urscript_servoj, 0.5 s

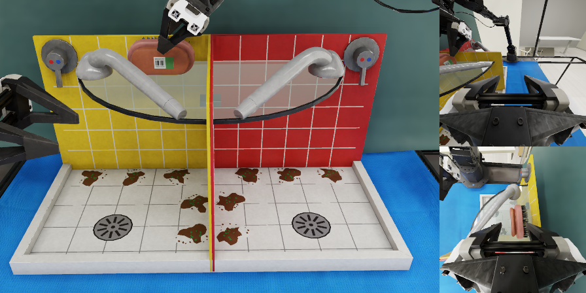R joints -25 26 -41 9 68 -26, 228 85 316, 14 61 -78, 99 -4 14, 62. L joints -2 -54 68 0 -8 -1, -5 179 283, -2 -99 -10, -100 1 2, 63. Camera -407 -1 508, 85 1 -52, 0 -100 0
servoj([-0.4326, 0.4485, -0.7220, 0.1507, 1.1832, -0.4577]) # right
rq_move(3) # right
servoj([-0.0291, -0.9506, 1.1921, 0.0037, -0.1397, -0.0257]) # left
rq_move(0) # left

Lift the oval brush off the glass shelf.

servoj([-0.4683, 0.5294, -0.9160, 0.1763, 1.3303, -0.4922]) # right
rq_move(0) # right
